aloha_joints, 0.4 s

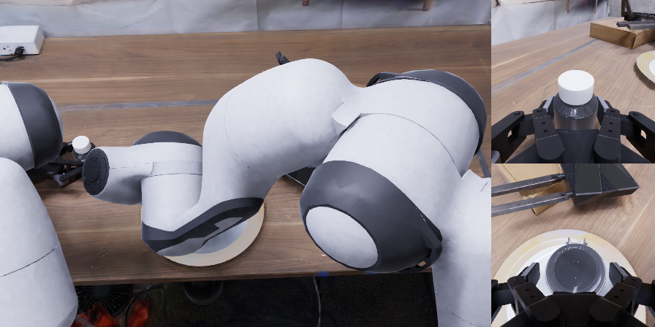R joints 40 25 9 -117 -50 120 94, 447 82 95, 38 -50 -78, -81 -58 -1, 85. L joints 16 43 17 -113 -92 103 107, 593 376 42, 55 -75 -37, -80 -60 0, 49. Camera -119 50 970, 58 -3 -81, -5 -100 0
[0.281, 0.746, 0.291, -1.973, -1.608, 1.793, 1.874, 0.57, 0.707, 0.441, 0.165, -2.048, -0.877, 2.091, 1.635, 1.00]

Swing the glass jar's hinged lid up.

[0.281, 0.746, 0.291, -1.973, -1.608, 1.793, 1.874, 0.10, 0.710, 0.444, 0.163, -2.041, -0.876, 2.061, 1.631, 0.95]
